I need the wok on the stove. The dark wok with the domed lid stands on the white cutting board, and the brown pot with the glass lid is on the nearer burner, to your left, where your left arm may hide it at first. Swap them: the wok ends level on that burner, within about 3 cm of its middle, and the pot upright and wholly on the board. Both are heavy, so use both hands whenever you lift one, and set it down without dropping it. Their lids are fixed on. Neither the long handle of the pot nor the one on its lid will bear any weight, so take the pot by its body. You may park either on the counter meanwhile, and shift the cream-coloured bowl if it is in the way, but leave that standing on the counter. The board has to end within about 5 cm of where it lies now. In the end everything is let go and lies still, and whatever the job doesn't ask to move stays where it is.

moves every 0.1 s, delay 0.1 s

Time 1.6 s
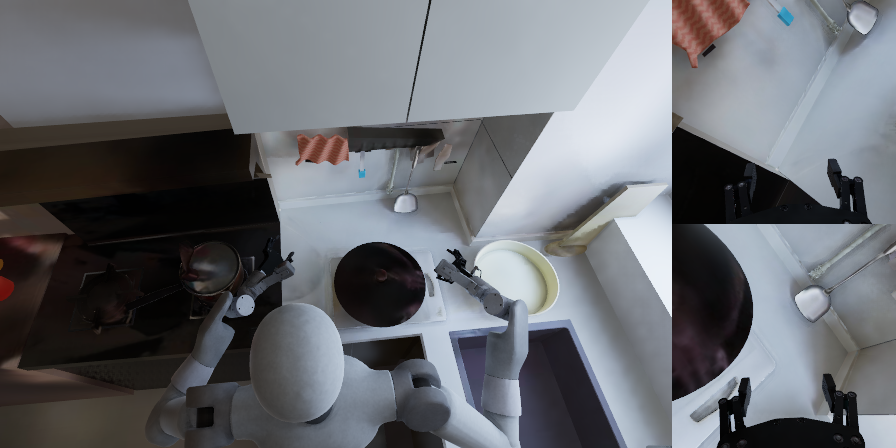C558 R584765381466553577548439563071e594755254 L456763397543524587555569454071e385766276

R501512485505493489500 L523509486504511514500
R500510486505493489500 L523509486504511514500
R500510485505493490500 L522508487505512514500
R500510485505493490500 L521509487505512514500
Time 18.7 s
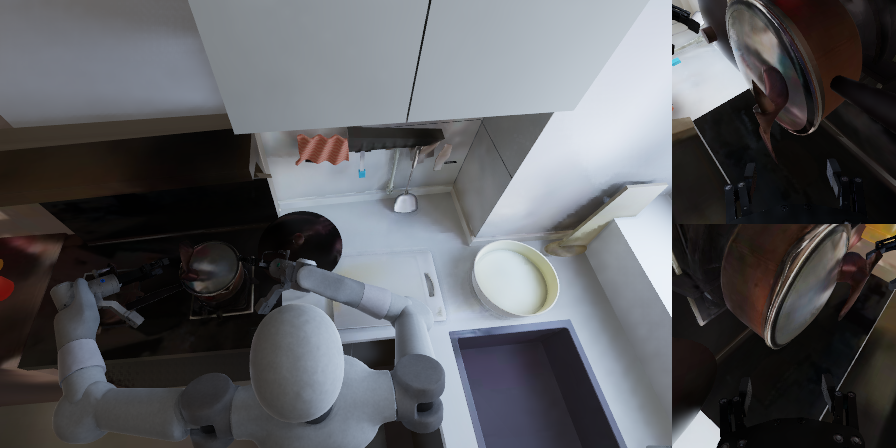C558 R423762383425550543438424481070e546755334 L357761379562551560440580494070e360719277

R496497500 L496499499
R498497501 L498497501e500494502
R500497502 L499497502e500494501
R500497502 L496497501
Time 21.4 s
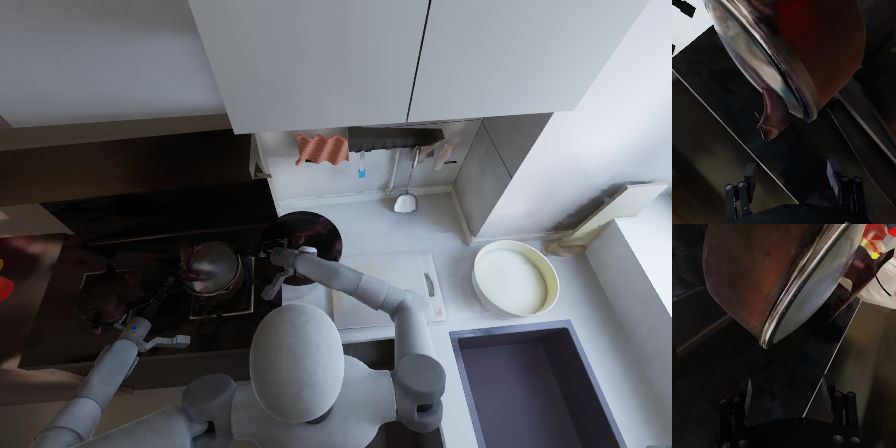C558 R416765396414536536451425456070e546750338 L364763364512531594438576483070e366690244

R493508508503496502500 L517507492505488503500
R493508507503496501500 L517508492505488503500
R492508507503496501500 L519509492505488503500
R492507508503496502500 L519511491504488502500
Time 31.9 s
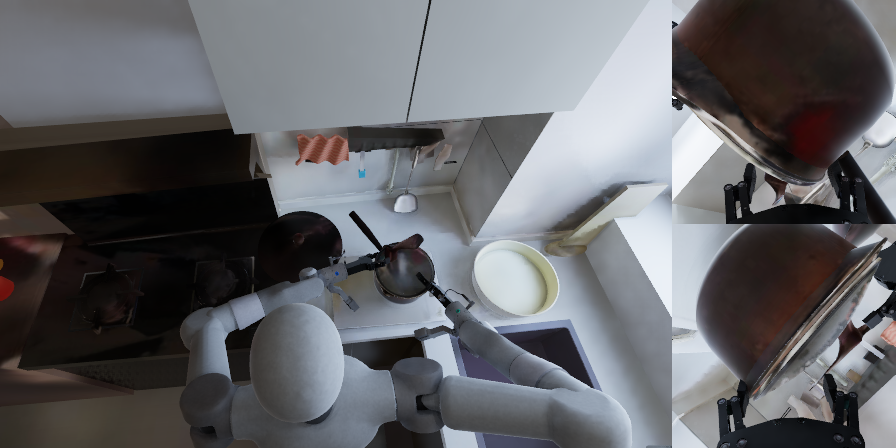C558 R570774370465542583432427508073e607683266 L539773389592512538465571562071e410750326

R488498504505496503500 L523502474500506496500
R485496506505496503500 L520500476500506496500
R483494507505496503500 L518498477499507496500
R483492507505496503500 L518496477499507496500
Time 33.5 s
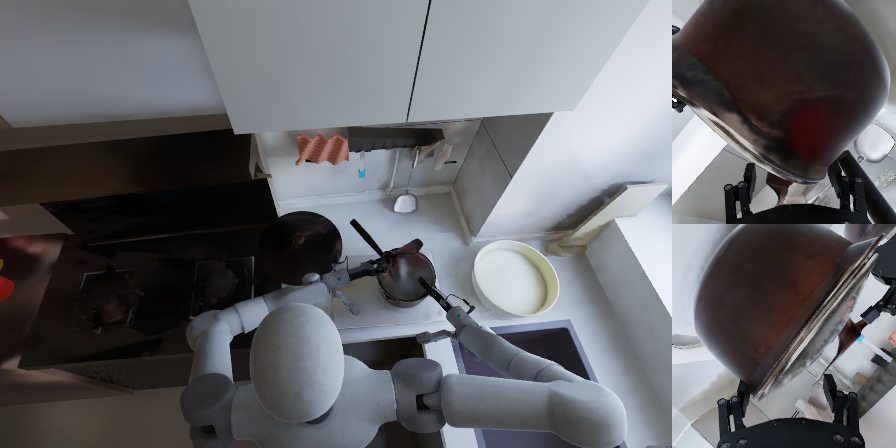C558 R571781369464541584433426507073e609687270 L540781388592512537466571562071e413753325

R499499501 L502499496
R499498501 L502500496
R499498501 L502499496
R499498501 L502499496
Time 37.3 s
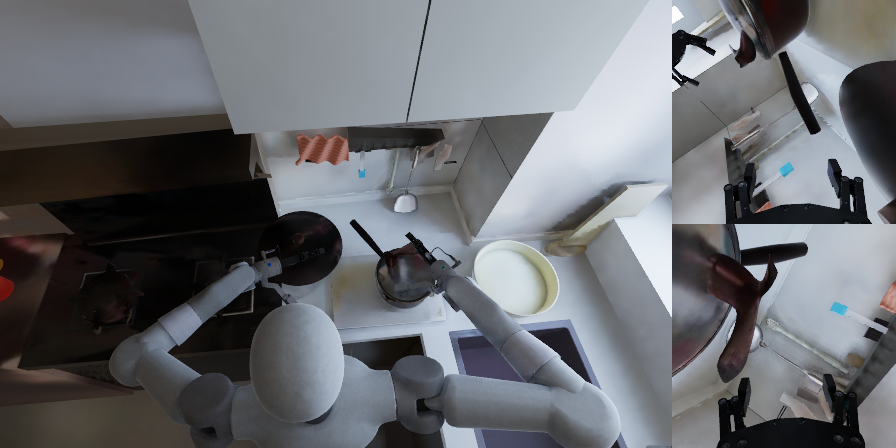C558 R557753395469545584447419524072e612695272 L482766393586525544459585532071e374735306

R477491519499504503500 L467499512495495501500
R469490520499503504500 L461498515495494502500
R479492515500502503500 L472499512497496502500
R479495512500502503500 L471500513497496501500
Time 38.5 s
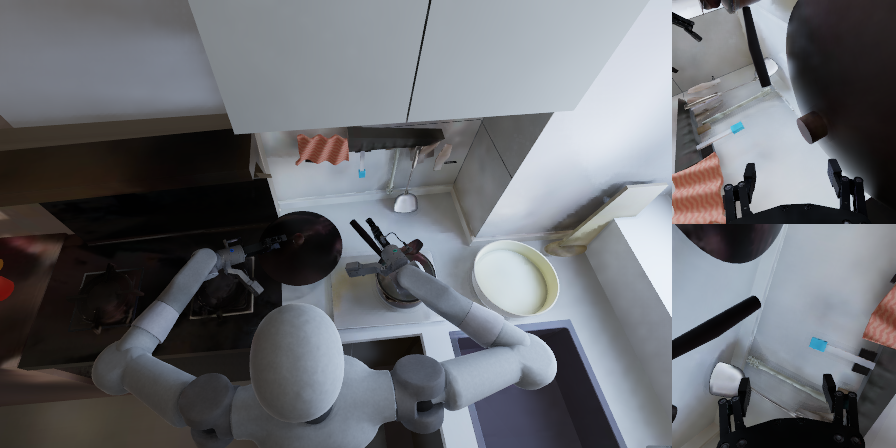C558 R525753406473546584460415534072e607726302 L450768405580536548455589508071e369729301

R481517498498504503500 L467509518495495501500e504504504
R476522496498504504500e484526515 L463512520494494501500
R483516497498502503500e488520510 L473509515496496501500
R486522493497502503500 L475509516496496501500
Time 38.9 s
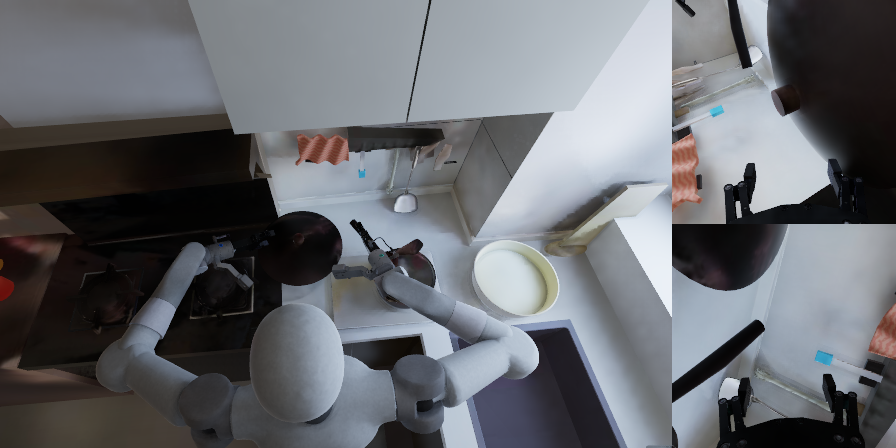C558 R516759405474546585465414537072e602734308 L439771410577540549455589499071e370730303

R489526492497505503500 L471513518494496502500
R485533487496504503500 L467515520494495502500
R489523491498502502500 L475510515496495501500
R493522490498502502500 L477510513496496501500
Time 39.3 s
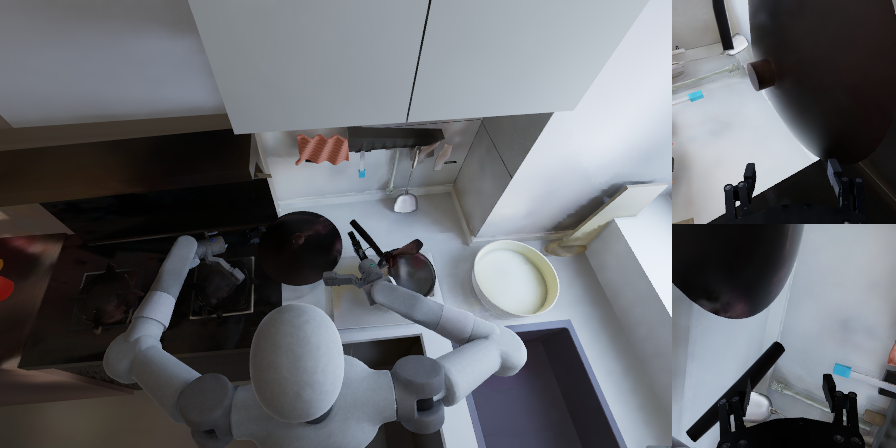C558 R510768401475548584471413540072e598741310 L429775416575544549455589491071e373730308

R496523489498504502500 L477511514496496501500
R495525487497503502500 L478511514497496502500
R495520490498502502500 L481509511497497502500
R498516493498502501500 L483507509497497501500
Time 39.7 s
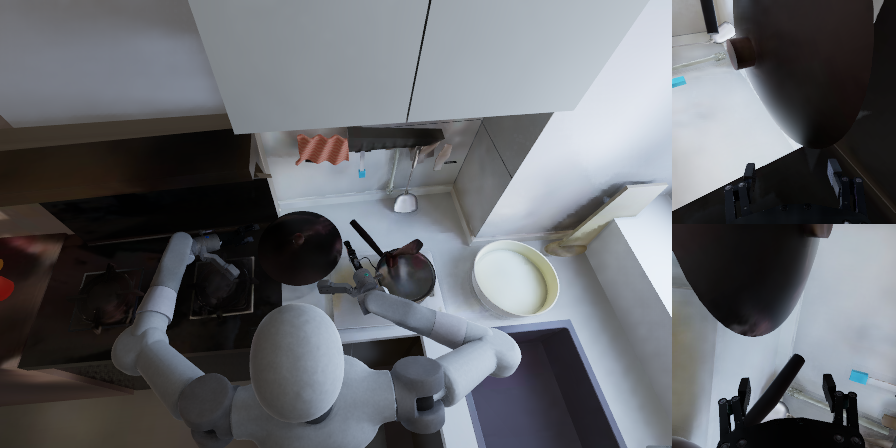C558 R506775397476548584475413543072e596745309 L423779420573547549455588485071e376730312

R501511496e496511494 L488504507
R502509498499502500500e496511493 L489504505
R502511496 L489504505499498501500
R502510496 L489505505498498501500e503493506
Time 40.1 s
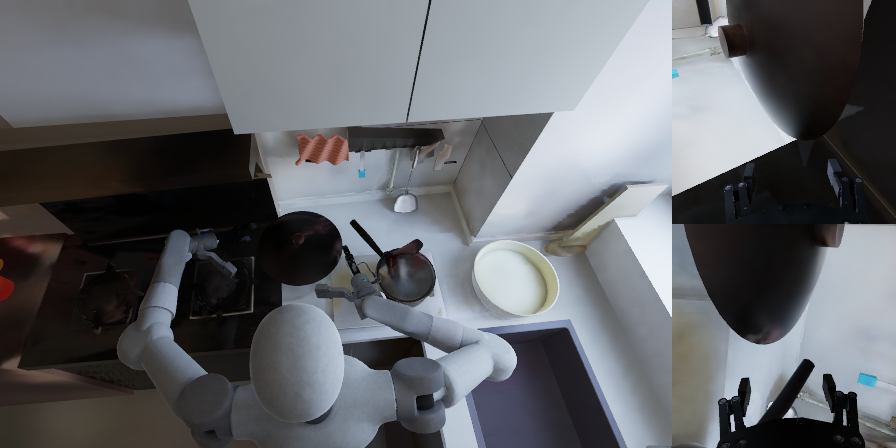C558 R505779394476549584476413544072e594749307 L420781422573547549455588482071e379730315

R502508498499502500500 L491504505e503492506
R502507498 L490504504499498502500
R502507498 L490504504499498502500
R503508498499502500500e498508493 L490504504499498502500
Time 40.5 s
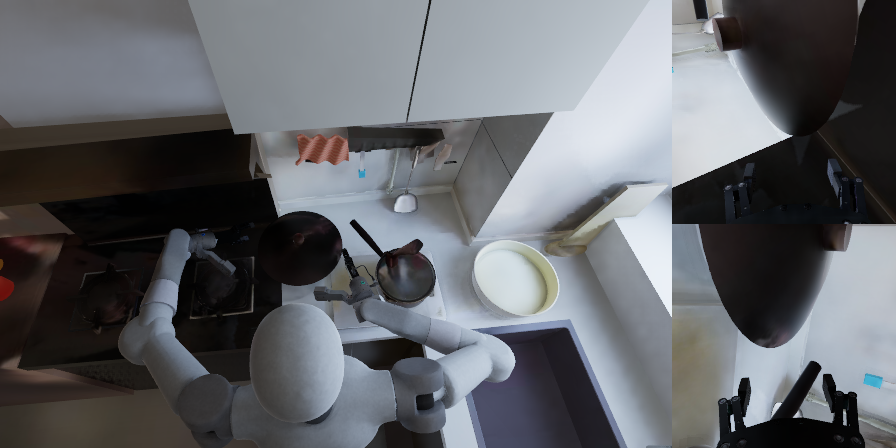C558 R504781393476549584477413545072e594751307 L418782423572548549455587480071e380729317

R503506499e497509492 L492502504
R503506499 L493501502
R504504501 L494501502
R505502502 L494501502
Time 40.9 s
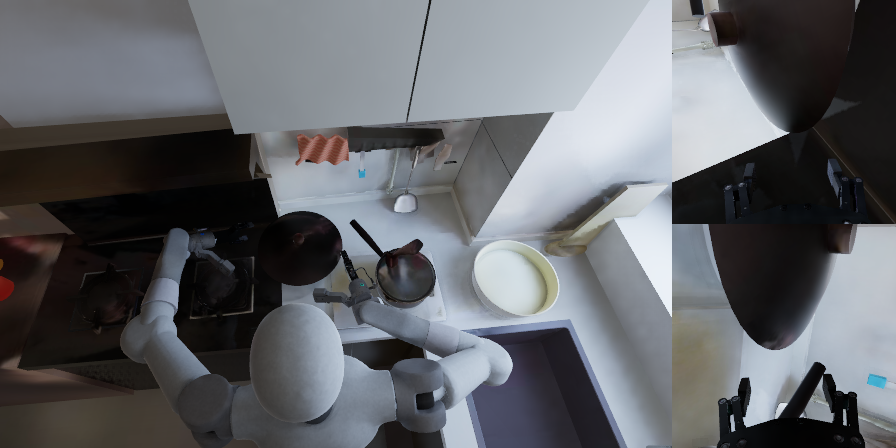C558 R504782392477550583478414545071e593753305 L417783424572549549455587479071e381729318

R505502502 L494501502
R505502502 L495501501
R504502502 L496501501
R503501501 L497500501
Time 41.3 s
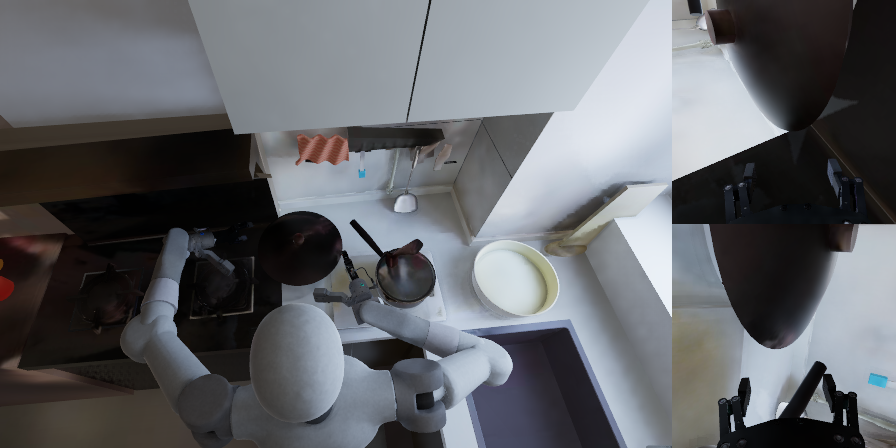C558 R504783392477550583478414546071e593753305 L416783424571550550454587479071e381729318

L498500500
hold
hold
hold
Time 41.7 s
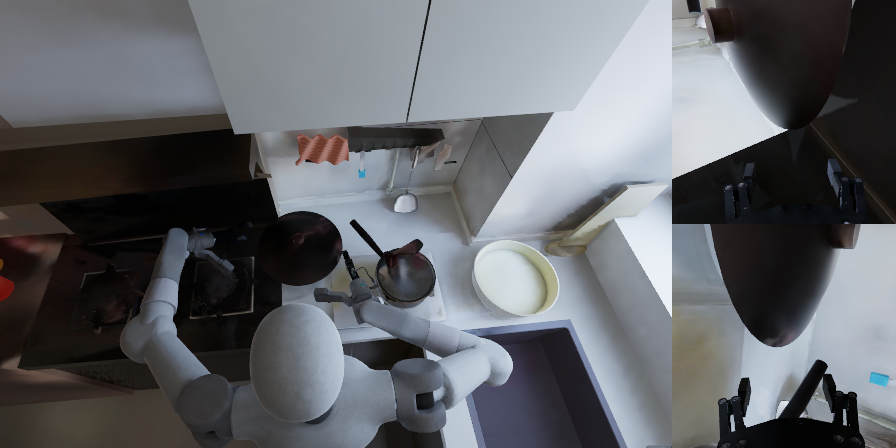C558 R505783392478550584478414546071e593753305 L416783424571550550454586479071e382729319

hold
R498506505 L505506503
R496512509500501500500 L511512506
R492519513 L520520509499502500500
R490521514500501501500 L522522510e531508523
R492515509e486515499 L517516507499502500500
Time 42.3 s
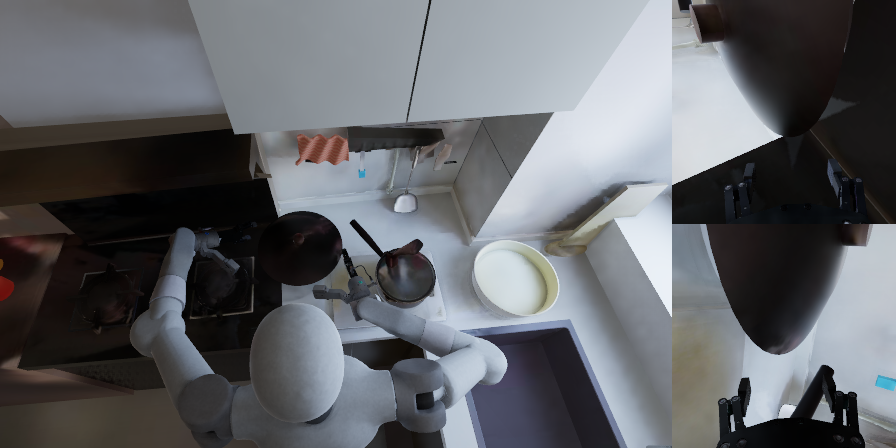C558 R504788397479550584479414546071e590756306 L420788427571550549454586479071e387731322

R492513507e487513499 L512513505
R493513508499501500500 L512511507
R494512508 L513511505500501500500
R494507506 L510509503
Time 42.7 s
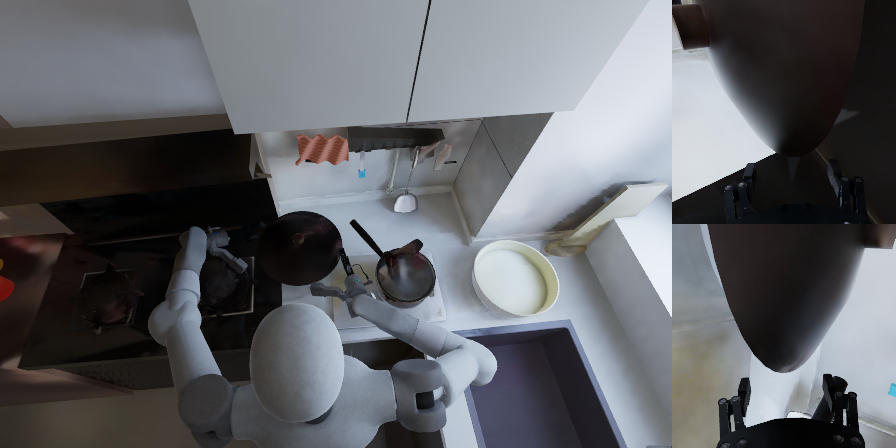C558 R502794400480550584480414547071e585760306 L425793430572550548454586480071e396733328

R494505505 L509507502e522504509
R493504505 L509506501e517503507
R493503505 L507505500e517503506
R495501503 L505505500e517503506
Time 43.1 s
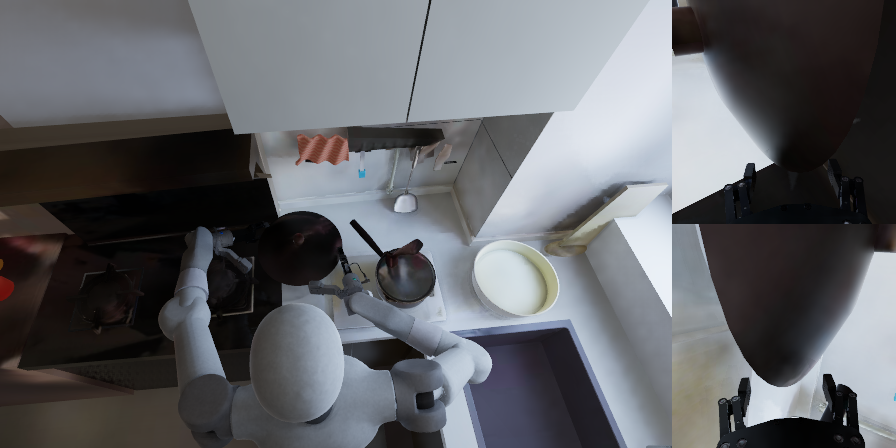C558 R500796403481550584480414547071e583762307 L428795431572550548454586480071e401734330

R495501503 L506504500e517503507
R494502503e493506499 L507503500e516503506
R493502504e492506499 L507504499e515503505
R494503503 L507503500e514503505
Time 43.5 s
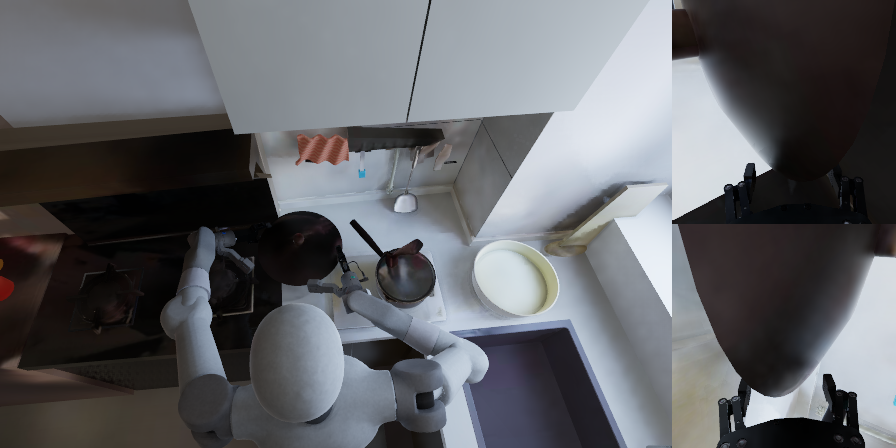C558 R499796404481550584479414546071e581763308 L430796431572550548453586480071e402734331

R497501501 L503502499e515503506
R498499501 Le516502506
R498498500 Le516502506
R498499500 Le516502506
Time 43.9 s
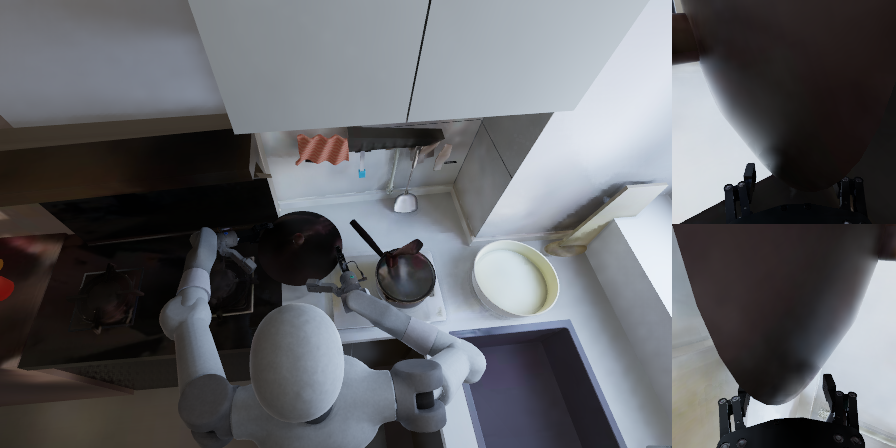C558 R498797405481551584480414547071e580764308 L432797431572550548454586480071e401734330

R498499500 Le516502506
R498499500 Le516503506
Le516503506
Le516503506
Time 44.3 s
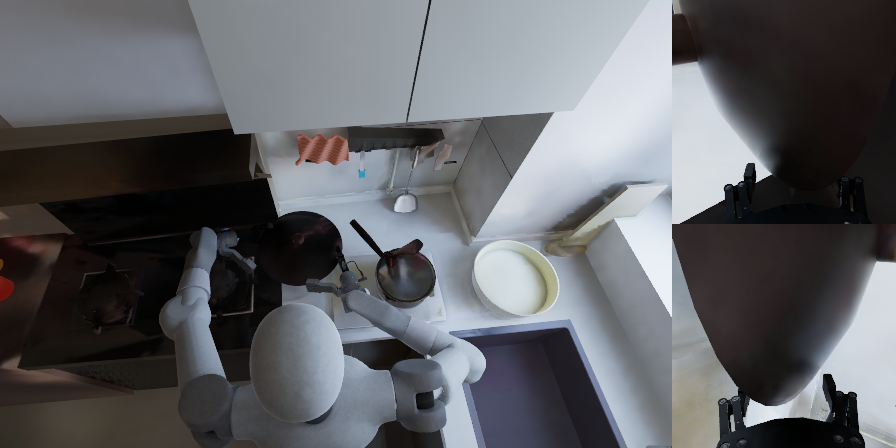C558 R498797405480550584480414547071e580764308 L432796431572550548453586480071e401734330

Le517503506
Le517503506
Le517503506
Le517503506
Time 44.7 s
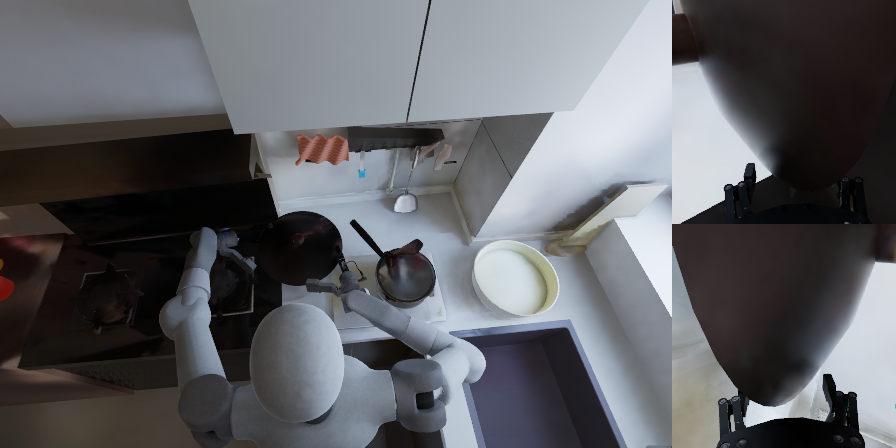C558 R498797405480550584480414547071e580764308 L432796431572550548453586480071e401734331

R499499500501500501494 L501500500500501499494e510502504
R498499500501500501494 L503500499500501499494e510502504
R498500499500500500489 L506501499500501500489
R497499500500500501489 L505499498500501499489
R496497501501499501489 L505498499500501498489e505500502
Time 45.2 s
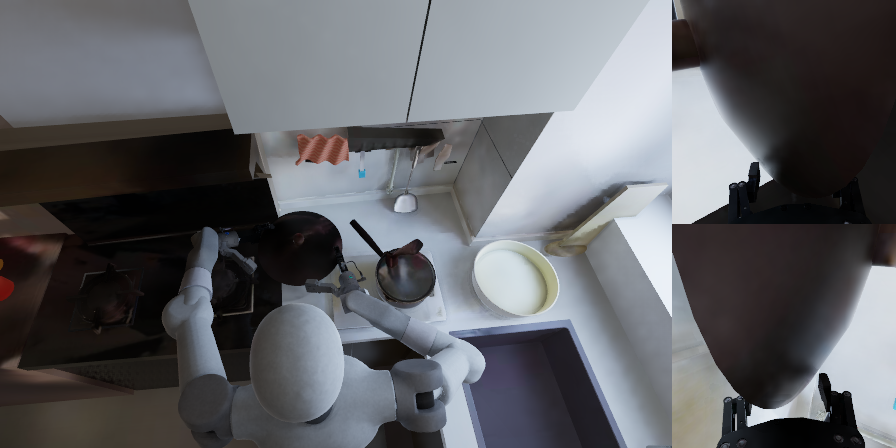C558 R497796405480550584480413546061e579764308 L433797431573550547454586480061e403734331

R496495501501499501489 L506497499500501498489e507500503
R496494502501500501489 L507496500500502499489
R495492503502500501489 L508494500501502499489e505499502
R496488503502499501489 L508490501501502498489
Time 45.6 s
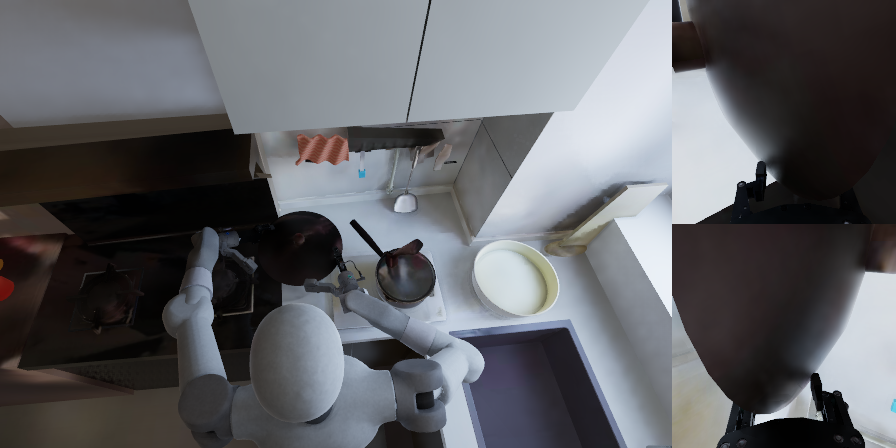C558 R496796405479549585480413546048e579764308 L434796431574549547454587481050e402734331

R496484502502499501494 L508485500501502498494
R494476501502499502489 L507478500501501498489e480490493
R493469501503499502494 L507470499501502496494
R484464498504498502489 L498465494502501495489
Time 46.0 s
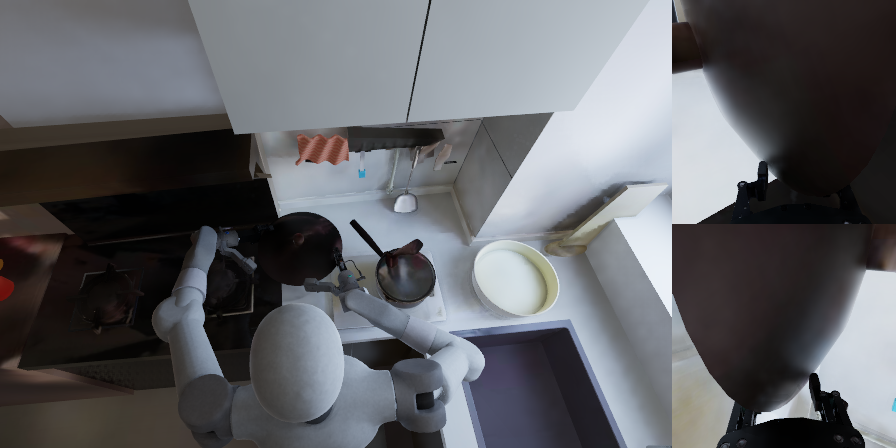C558 R496794404479551583480414548044e579763309 L433794430572552546452585479046e396732328

R477465494505496501489 L490465487503499496489
R470468492504494502489 L483469482502497496489
R470470493504494502489 L484471481502497496489
R478475497504495502489 L494476488503499496489
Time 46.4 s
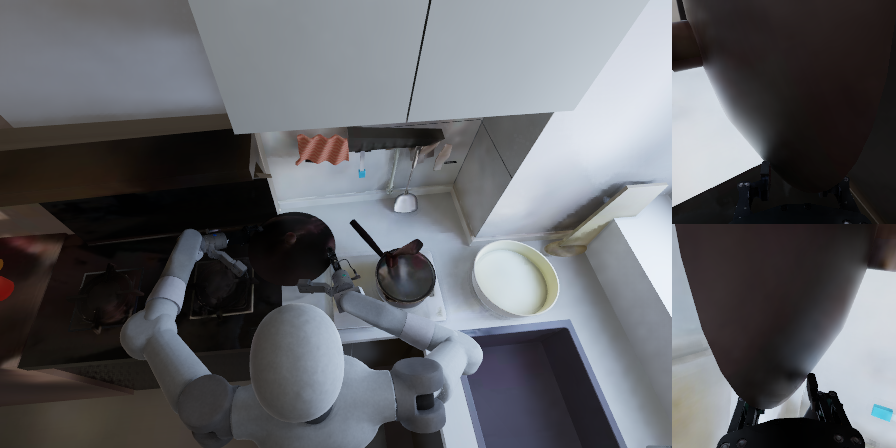C558 R489787401476551583478414546040e578762313 L424787424570551550454586477041e381727318

R477476496504495503494e491503504 L493478488503499496494
R473476494503494502489e488504506 L490476484502498496489
R474478494503495503494 L493479488502499496494
R473478495504495503489 L492480490503499496494
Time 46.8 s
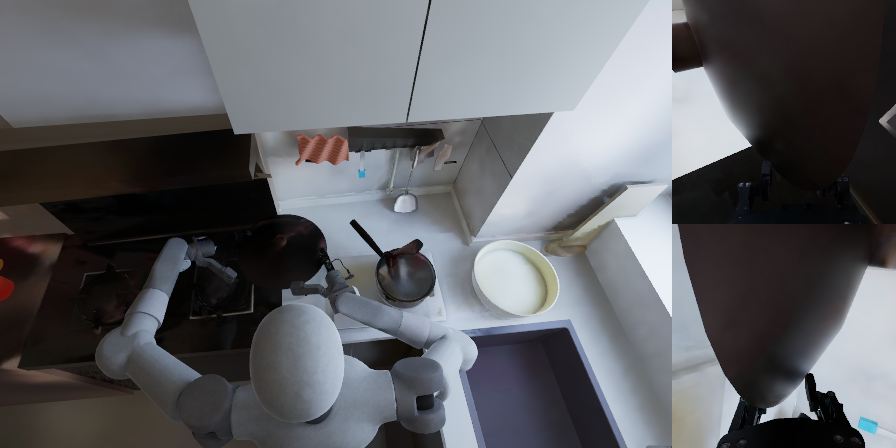C558 R483783398472551581475414545036e575762315 L415783417567552554455585474040e372724308

R470479495504494502494 L488479487503499496494
R473481496503494502494 L492481490503499496504
R473482497503494502494 L492483490503499496500
R469482496503494502504 L487483487503498496500
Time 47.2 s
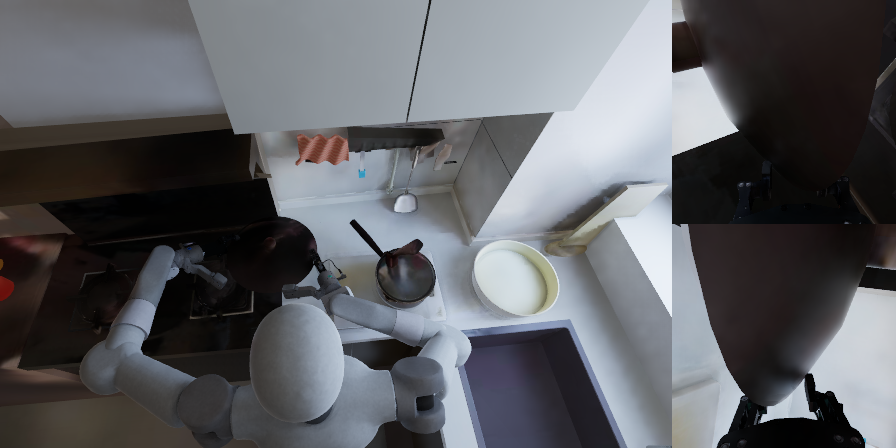C558 R475780396467550580473414543035e571763318 L406780411564551558456586472039e367722300

R472483495503495503500 L491485490502499496500
R472483496503495503500 L491485492503499496500
R468485496503494502500 L487485488503498496500
R472484496503494502500 L491486491503499496500
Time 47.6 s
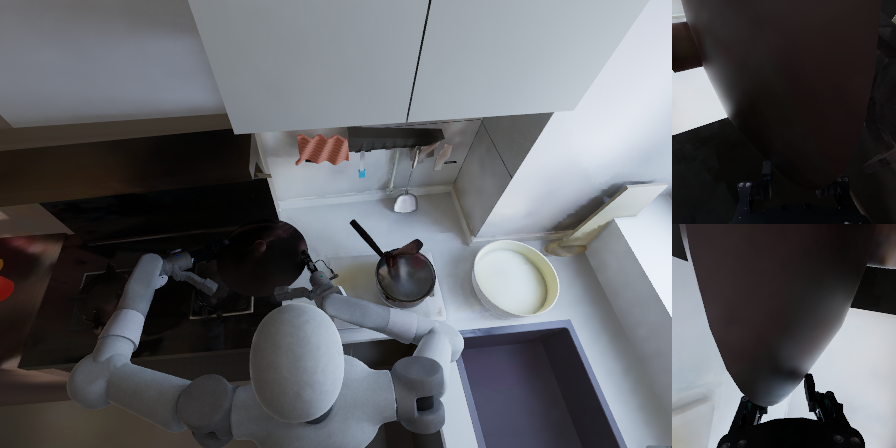C558 R466779394463551578471414542035e566763320 L397779406560551561458585470039e363720292

R472485496503494502500 L491487492503499496500
R467486497503494502500 L486488489503498496500
R471486496503495503500 L490489492502499496500
R470486495503495503500 L490489493502499496500
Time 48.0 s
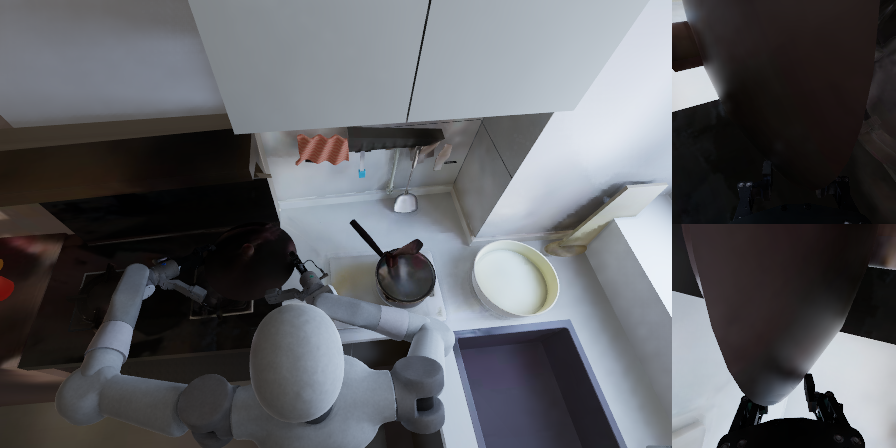C558 R457778393458551576468414540034e560763323 L387778400556551565460586468038e361718285

R466487496503494503500 L485489490503498496500
R470485495503494503500 L489490492503499497500
R471486495502494502500 L490490492503499497500
R466487496502494502500 L485490489503498496500
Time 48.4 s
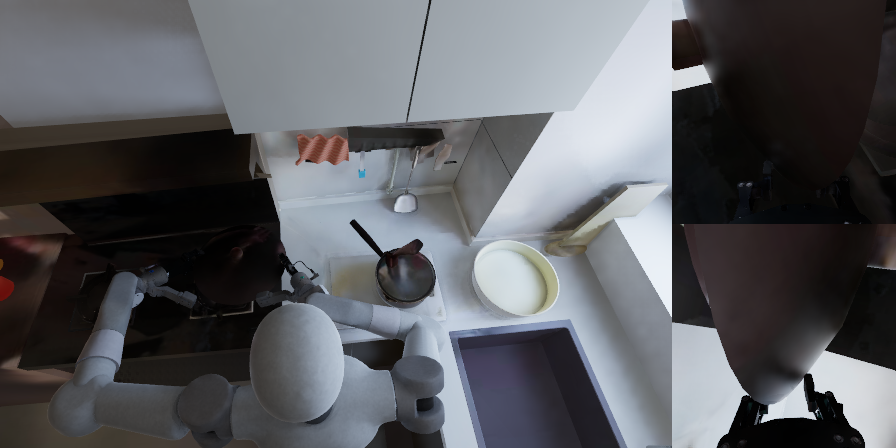C558 R448778392454550573466414538034e555763325 L378778395553551568462586466037e360716280

R470486495502495503500 L489491492502499496504
R470486494503494503500 L489491493503499497500
R464486495503493503500 L484490491503498497500
R469486493502494503500 L488491493502499497500
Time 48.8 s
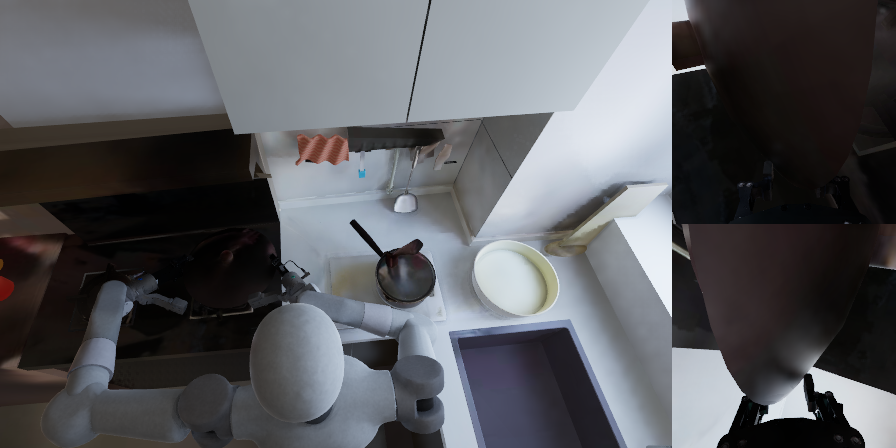C558 R439779391450551571464414536034e549763326 L369778390549551571464586464037e359715275

R469485493502494503500 L488491494503498497500
R464486494503494503504 L483491490503497497500
R469486493503494503500 L488491493503499497500
R475490492502496503500 L494496497503501497500
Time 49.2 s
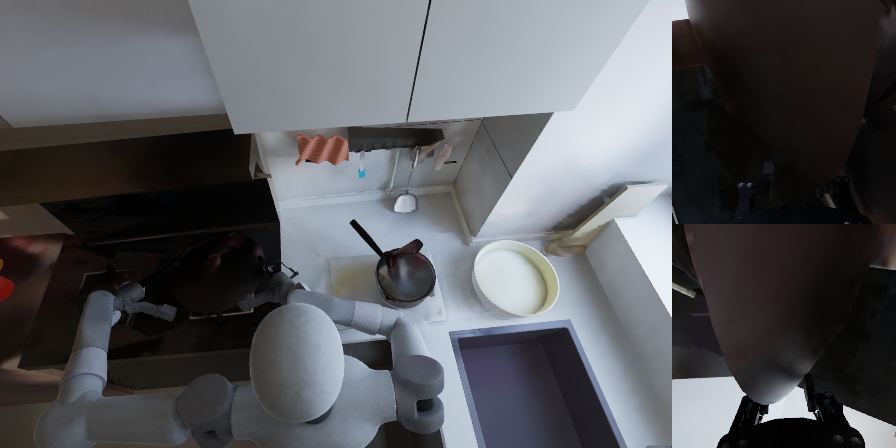C558 R430779389446551567461414534033e542763327 L359778384545551574466586461037e359714271

R477495493502498503500 L495500499503501496500
R480498492502498503500 L499505501502501497500
R487500494502498503500e497499501 L506506504503502497500
R491499496502498503500e500497503 L510504506503503497500
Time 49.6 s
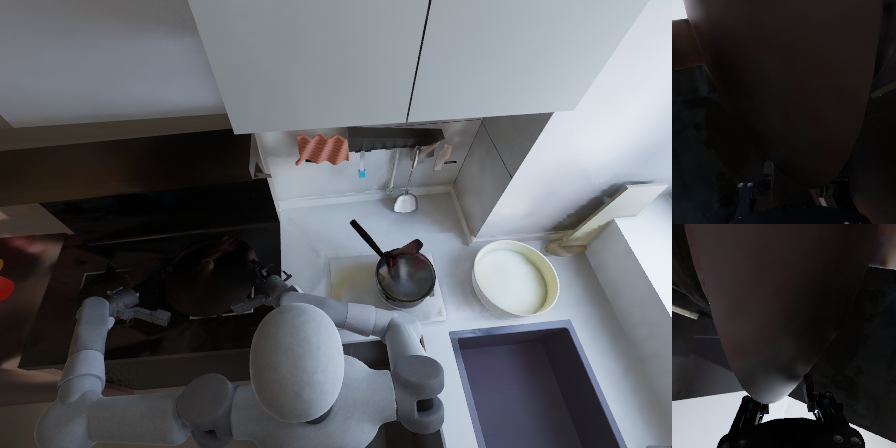C558 R425782388445551567461414533033e538763327 L354781382543551574466586461036e359714271

R492496498502498503500 L512502507503503496500
R492495498502498503500 L512500507502503496500
R492497496501498502500 L513501505501503497500
R495499495 L512502503501503498500
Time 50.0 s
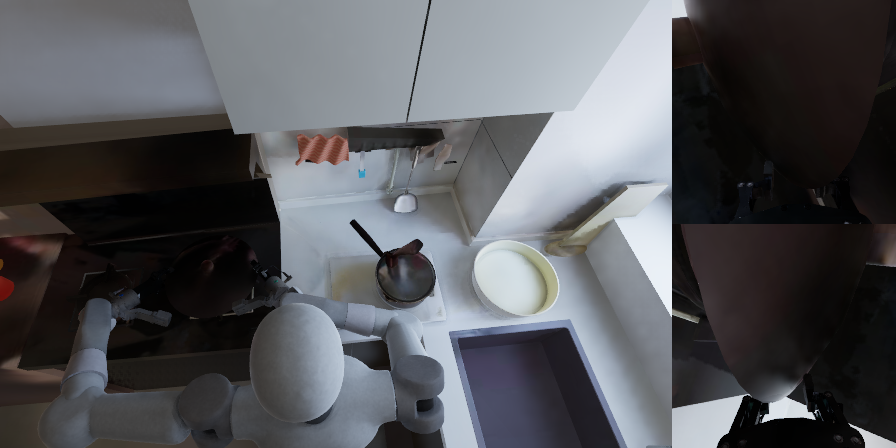C558 R424784388445549567462413532032e539763327 L353784383543550575467586462036e359715273

R496501495500499500500 L511504501500503498500
R498502495e501496504 L511505500499502498500
R499502497e502496505 L508505500
R500503498499500500500 L506503500
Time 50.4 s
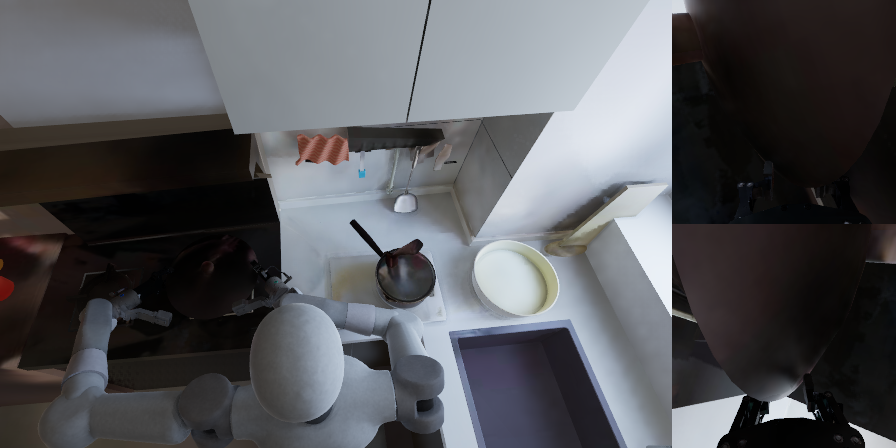C558 R424784388445549568463413532032e539762328 L353784383543549576467586462036e359716273

R502504499 L504504500499502499500
R502504499 L504504500
R502504499 L504504500
R501504499 L504504500
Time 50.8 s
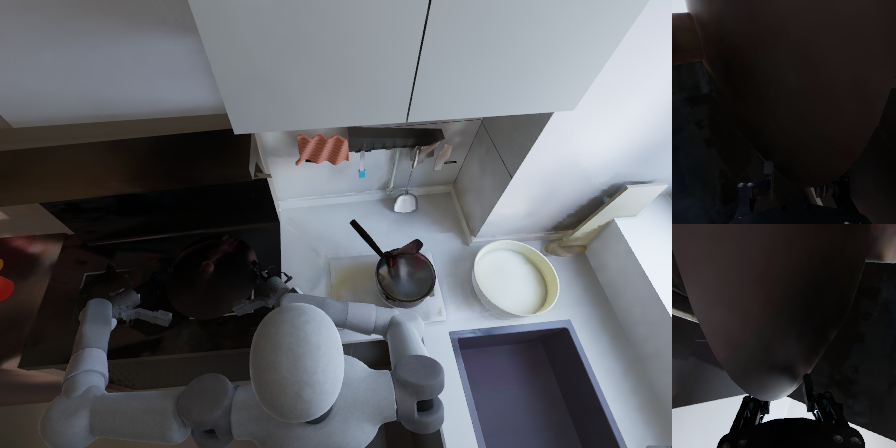C558 R425784388445549568463413532031e540762328 L353784383544549575468587462036e359716274

R501504499499500499504 L504503500
R501504499 L504503500
R501504499 L504504500
R501504499 L504503500
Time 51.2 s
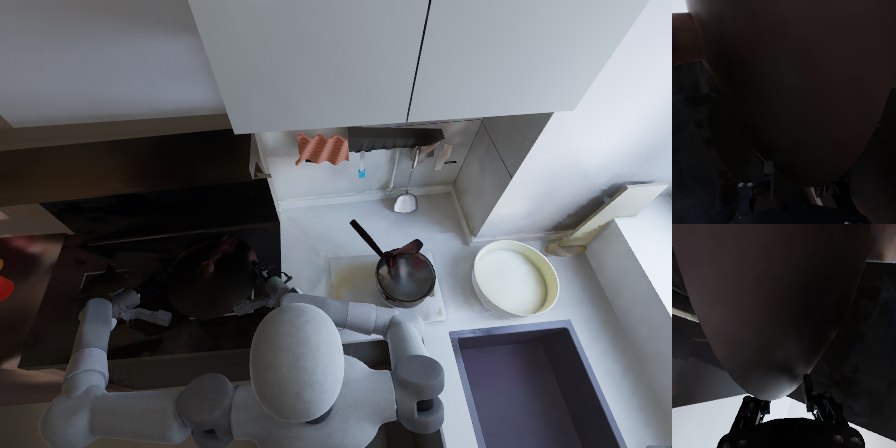C558 R425784388445549568463413532031e540762328 L353784383544549575468587462036e359716274

R501504499 L504503500
R501504499 L504503499
R501504499 L504503499
R501504499 L504503500
R501504499 L504503500
R501503499 L504503499
R501503499 L504503499
R502503499499500499540 L503503499500501500535
R503503498499500499540 L502502498500501500535
R502499499500500500529 L499501498500500500525
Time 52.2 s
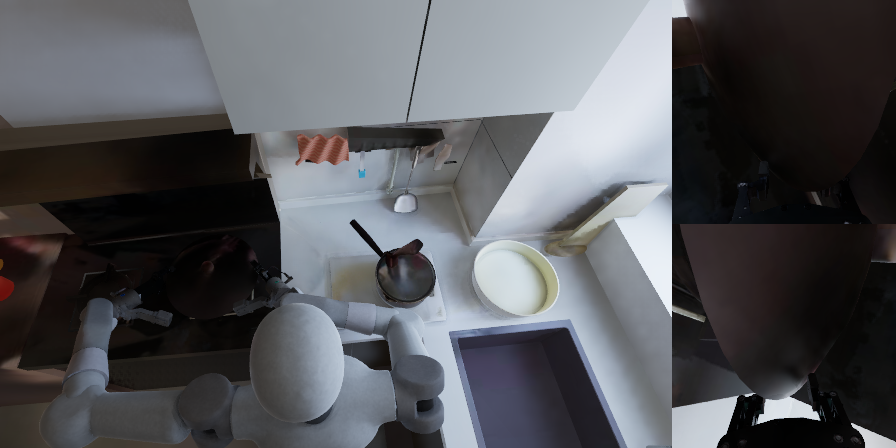C558 R425785388445550567462414533051e540762328 L354785383545550574467586462054e359716274

R502496500501501501510 L496497498500500500507
R508493497 L490494494
R513490494 L483490491
R518487492e520494504 L478486488
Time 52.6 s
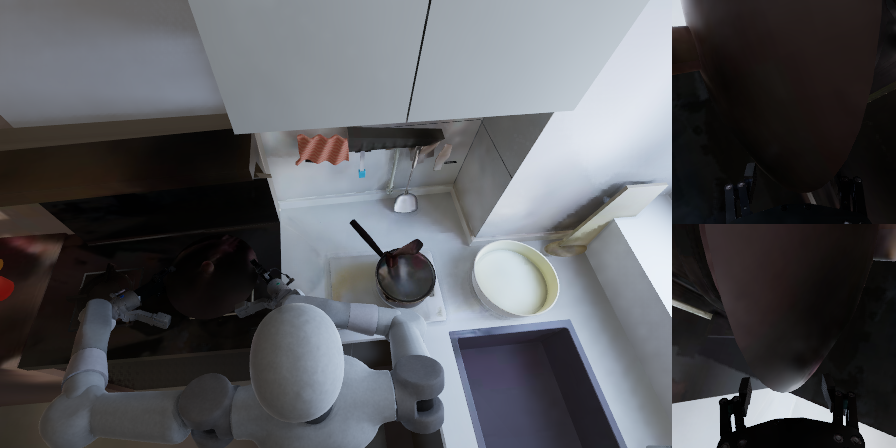C558 R427785386445551567462414534070e542762328 L353785380546551573467586461070e359716273

R521485490e522493504 L477484487
R522478490 L476479485
R522474489 L477475485
R516474491 L480474488
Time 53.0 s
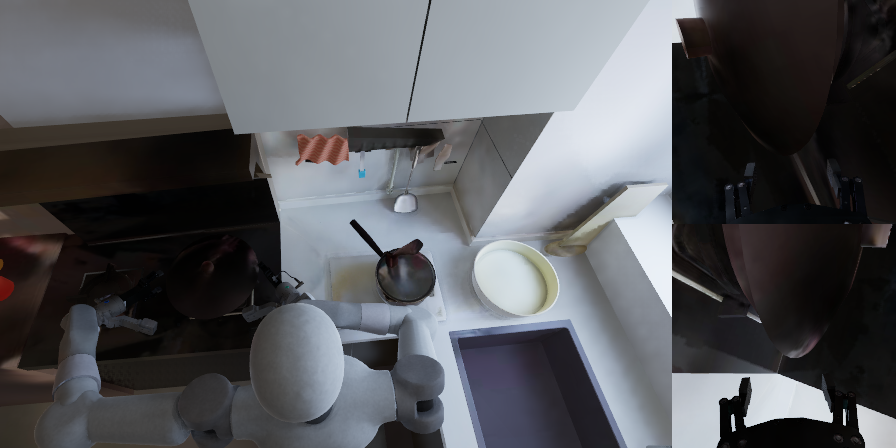C558 R435779381446551567462414535070e550760330 L346779374546551573467586461070e359714270

R512476494 L485476491
R506483498 L490485495
R502490502 L494493499
R500495503 L497496501
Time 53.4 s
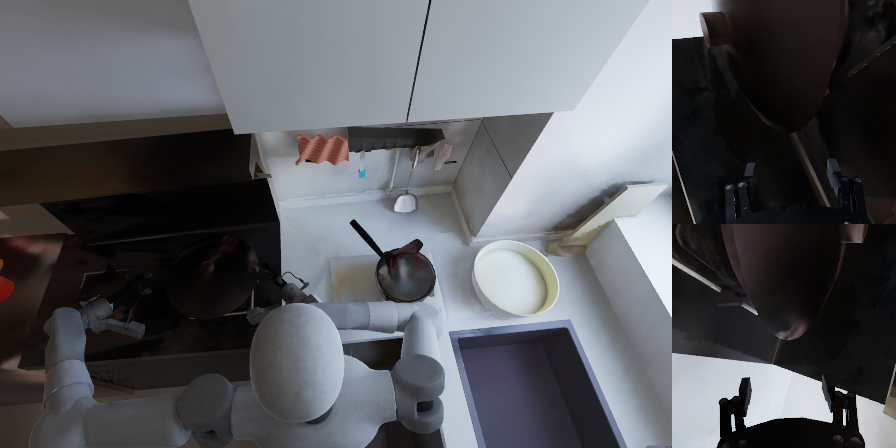C558 R439774378446551567461414534070e554757331 L342773371545551573467586461070e359712267

R500495503 L496496501
R500495503 L497496501
R500496502 L497496501
R500498501 L498498500
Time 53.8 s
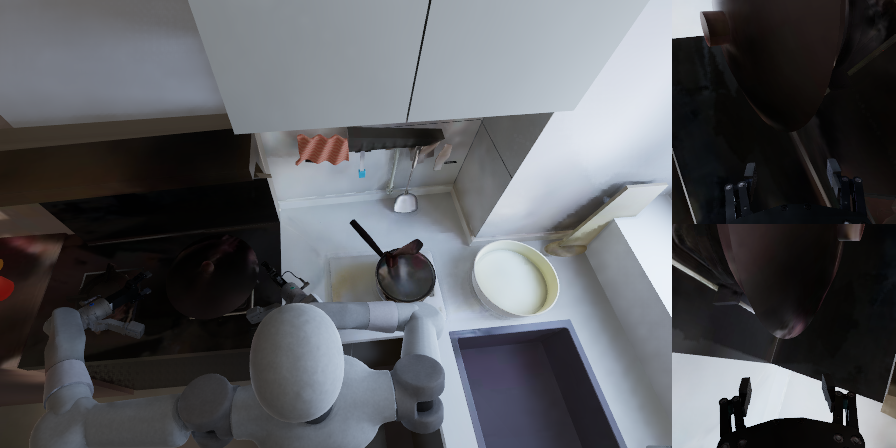C558 R439773378446550567462414534070e554757331 L342773371545551573467586461070e359712267

L498498500
hold
hold
hold
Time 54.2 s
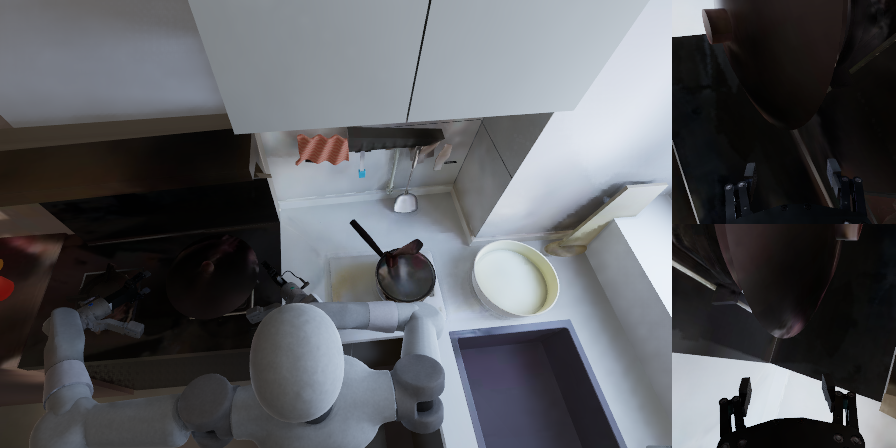C558 R439772378445550567462414533070e554757331 L341772371545550574467586462070e359712267

hold
hold
hold
hold
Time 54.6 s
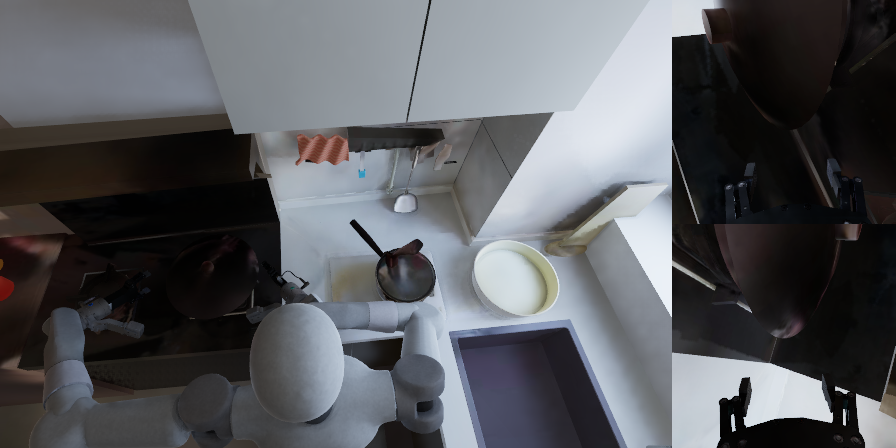C558 R439772378445550567462414533070e554757331 L341772371545550574467586462070e359712267

hold
hold
hold
hold
